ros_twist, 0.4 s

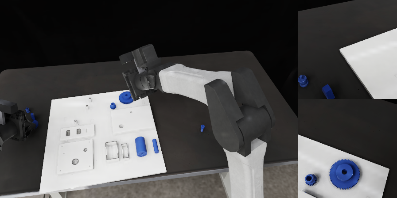R 471 -38 99, 66 31 -69, 42 -91 -1, 36. L 444 349 24, 82 -39 -41, -43 -90 0, 9. Camera -117 0 707, 68 -9 -73, -14 -99 -1

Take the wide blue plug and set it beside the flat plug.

right_twist: {linear: {x: 0.000, y: -0.002, z: -0.002}, angular: {x: 0.01, y: 0.00, z: 0.00}}
right_gripper: {position: 0.036}
left_twist: {linear: {x: 0.001, y: 0.001, z: 0.000}, angular: {x: 0.00, y: 0.00, z: 0.00}}
left_gripper: {position: 0.000}
